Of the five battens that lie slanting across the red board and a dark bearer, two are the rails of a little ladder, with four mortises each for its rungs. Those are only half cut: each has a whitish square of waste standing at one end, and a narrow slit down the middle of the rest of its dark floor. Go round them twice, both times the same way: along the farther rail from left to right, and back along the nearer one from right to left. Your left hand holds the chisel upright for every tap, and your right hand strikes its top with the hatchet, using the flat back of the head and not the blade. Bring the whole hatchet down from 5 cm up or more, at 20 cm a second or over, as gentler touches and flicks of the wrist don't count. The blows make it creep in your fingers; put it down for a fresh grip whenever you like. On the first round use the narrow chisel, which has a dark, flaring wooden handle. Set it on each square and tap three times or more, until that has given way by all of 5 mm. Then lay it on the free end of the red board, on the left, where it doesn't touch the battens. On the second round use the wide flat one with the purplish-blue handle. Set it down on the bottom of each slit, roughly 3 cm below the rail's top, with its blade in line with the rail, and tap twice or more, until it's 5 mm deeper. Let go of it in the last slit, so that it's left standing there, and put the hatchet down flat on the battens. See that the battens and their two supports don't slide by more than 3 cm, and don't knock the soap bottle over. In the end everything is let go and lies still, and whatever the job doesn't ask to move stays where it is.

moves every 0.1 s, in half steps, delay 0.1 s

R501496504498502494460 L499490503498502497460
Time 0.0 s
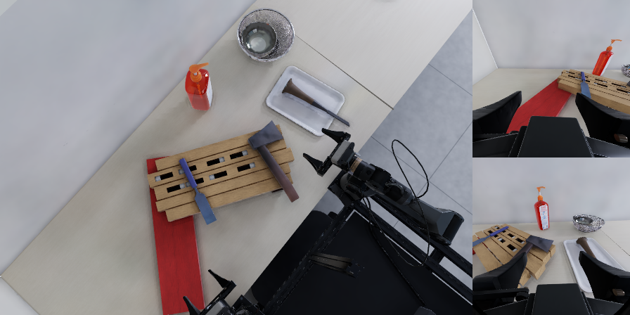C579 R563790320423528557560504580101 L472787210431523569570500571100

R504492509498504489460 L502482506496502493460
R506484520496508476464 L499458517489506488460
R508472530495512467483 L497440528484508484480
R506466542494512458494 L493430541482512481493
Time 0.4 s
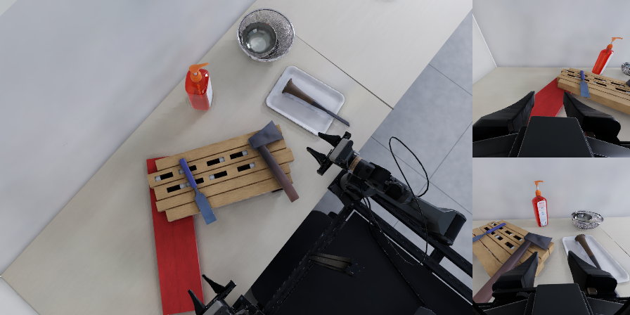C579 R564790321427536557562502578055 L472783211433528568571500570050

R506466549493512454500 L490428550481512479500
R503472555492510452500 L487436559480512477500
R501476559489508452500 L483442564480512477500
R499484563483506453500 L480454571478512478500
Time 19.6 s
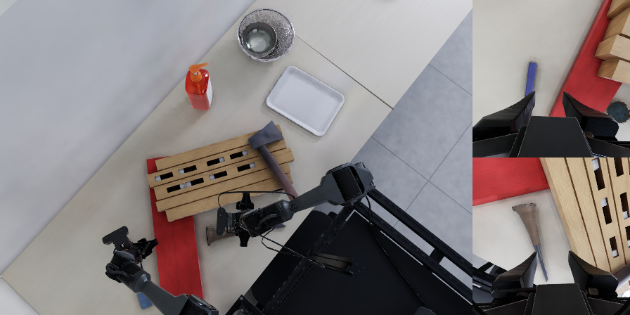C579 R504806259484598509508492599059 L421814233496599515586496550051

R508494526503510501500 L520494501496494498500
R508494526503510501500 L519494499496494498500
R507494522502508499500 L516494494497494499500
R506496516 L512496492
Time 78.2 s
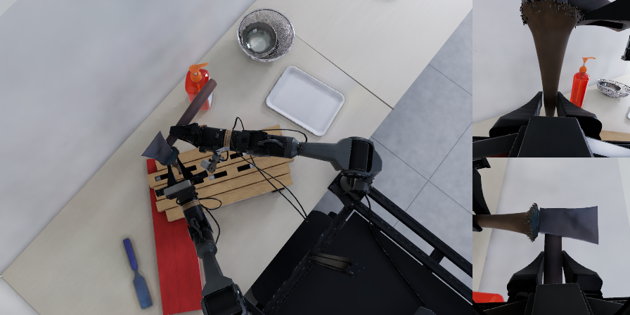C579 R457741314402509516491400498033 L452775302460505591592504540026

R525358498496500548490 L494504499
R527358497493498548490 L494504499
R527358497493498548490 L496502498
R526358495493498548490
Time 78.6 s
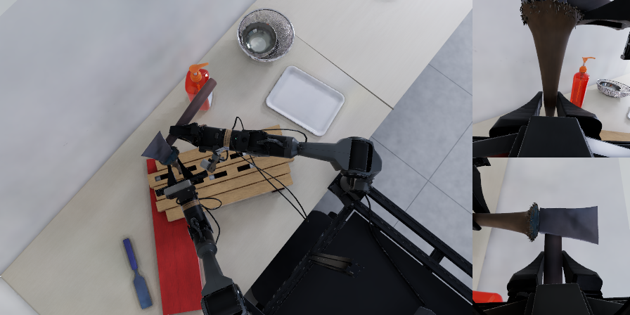C579 R457741314402509516490401497033 L452775302460505591592504540026

R526358495493498548490
R526366495494498545490
R524382496496498541490
R519406497499500534490
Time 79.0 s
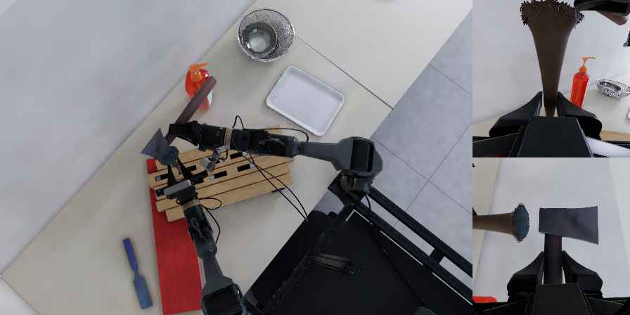C579 R458734314401503516497400500033 L452775302460505591592503540026

R513434498501500526490
R506466498501500516490
R499492498503500508490
R496506498
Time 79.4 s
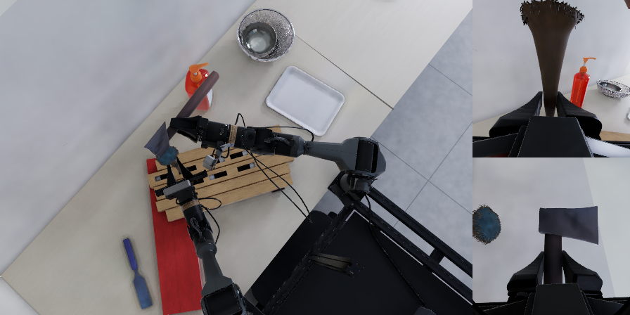C579 R460722314402489516511401501033 L452775301460505591592503540026

R496510498
R494514499
R494514499
R496512498
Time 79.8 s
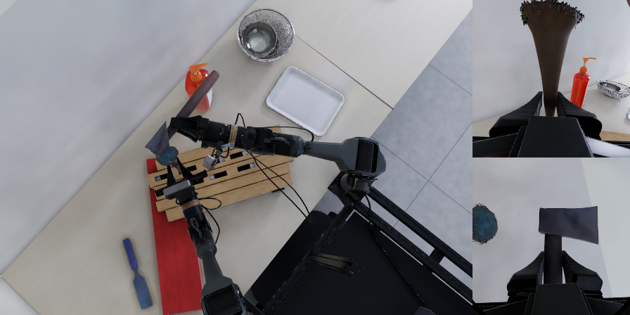C579 R460722314402488516512401500033 L452775301460505591592503540026

R496508498
R499504498
hold
hold
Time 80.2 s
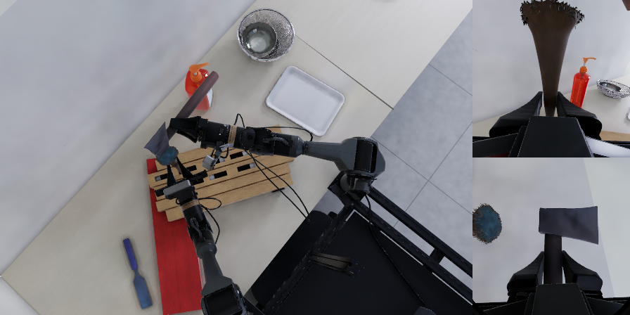C579 R459723314402489516511401500033 L452775301460505591592503540026

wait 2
R493552500498500489490
R484652501495500467490
R484698501493500457490
R488662501494500463490
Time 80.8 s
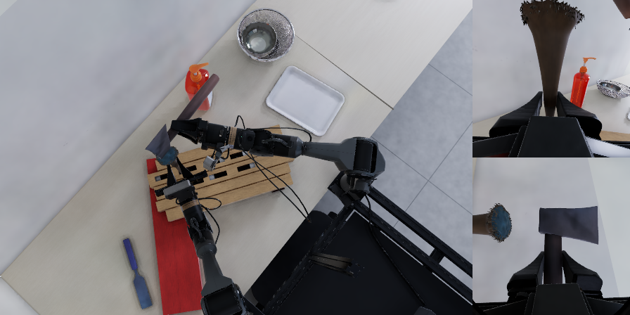C579 R459732314401495516506400501033 L452775301460505591592503540026

R490598499496498476490
R496546498503498486490
R496546498504498485490
R496546498504500485490
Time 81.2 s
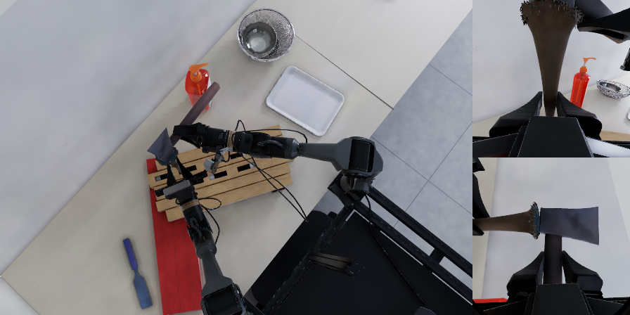C579 R459743314401502516499400505034 L452775301460505591592503540026

R496546498504500485490
R496544498503500486490
R496544498503500486490
R496540498501500487490
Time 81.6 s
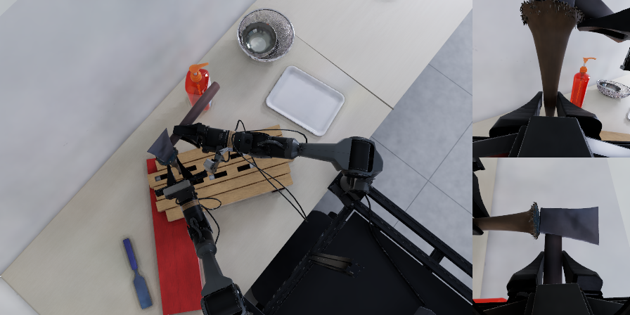C579 R459742314401501516499400504034 L452775301460505591592503540026

R496540498501500487490
R496538498502500489490
R497536499502500489490
R496534498502498489490
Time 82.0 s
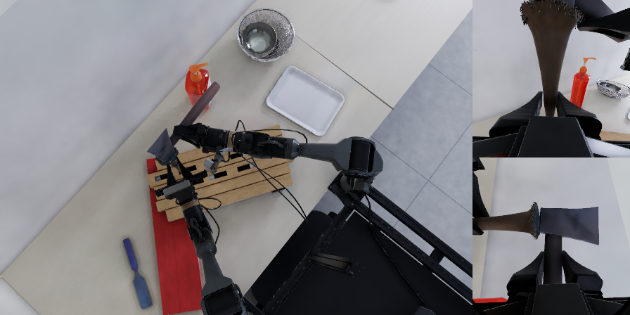C579 R459742314401501517499400504034 L452775301460505591592503540026

R496532498502498489490
R497530499501500490490
R497530499501500490490
R497528499502500492490
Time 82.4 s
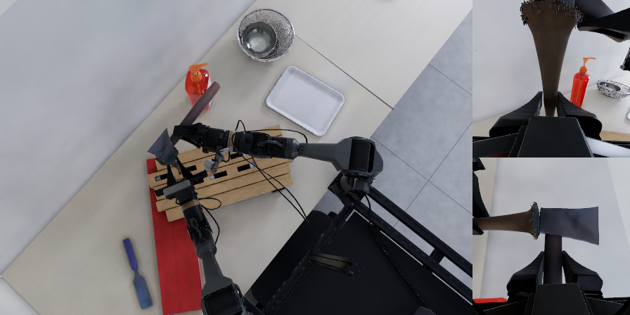C579 R459742314401501516499400504034 L452775301460505591592503540026

R497526499502500492490
R497526499502500492490
R497524499502500492490
R497520499500500493490
R497520499500500493490
R497520499501500494490
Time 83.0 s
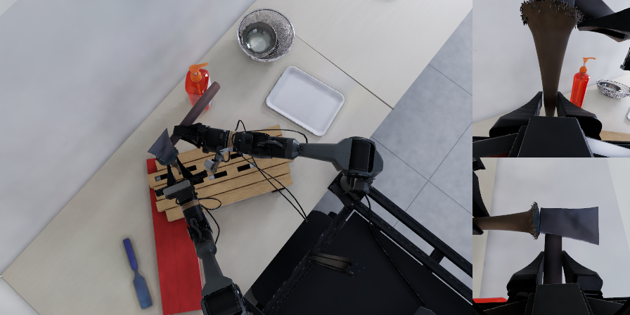C579 R459742314401501517499400504034 L452775302460505591592503540026

R499518498
R499518498
R497516499
R497516499
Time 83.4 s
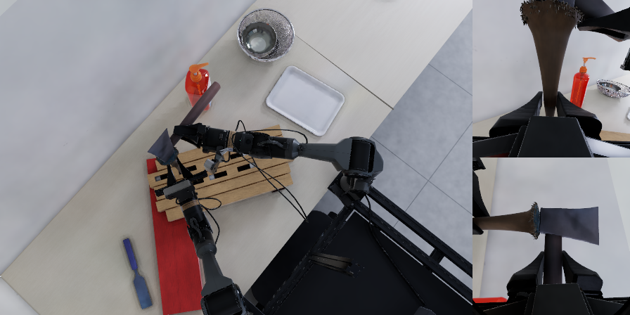C579 R459742314401501517499400504034 L452775302460505591592503540026

R499514498
R499514498
R499514498
R499512498
R499512498
R497514499
R499514498
R499512498
R499512498
R497514499
R497512499
R500484500501500502490
R500458500503500508490
R503412501504500517490
R507368500505500528490
R512346499505500535490
